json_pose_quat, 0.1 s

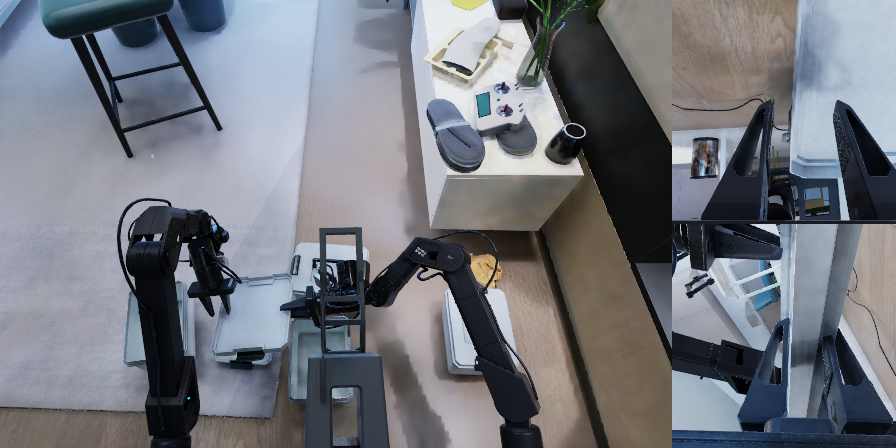R 245 136 311, -5 99 -16, -33 -17 -93, 19. L 247 303 317, -52 -9 -85, 4 -100 9, 33. Camera -119 7 1291, 53 0 -85, -3 -100 -2
{"right": {"position": [0.245, 0.136, 0.311], "rotation": [0.635, -0.754, 0.110, 0.126], "gripper": 0.019}, "left": {"position": [0.247, 0.303, 0.317], "rotation": [0.047, 0.962, 0.007, -0.270], "gripper": 0.033}}

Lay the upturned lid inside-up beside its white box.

{"right": {"gripper": 0.000}, "left": {"position": [0.245, 0.303, 0.314], "rotation": [0.044, 0.962, 0.006, -0.271], "gripper": 0.034}}
